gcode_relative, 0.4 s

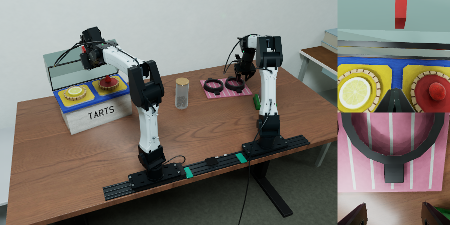R 436 -385 94, 17 -3 -99, -18 -98 0, 48. L 451 394 328, 82 18 -55, 21 -98 -1, 5. Camera -728 453 922, 75 -27 -61, -33 -94 0

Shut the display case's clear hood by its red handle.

T2 G91 G1 X11.1 Y3.5 Z14.6 A0.3 B-1.7 C0.5 S3.8
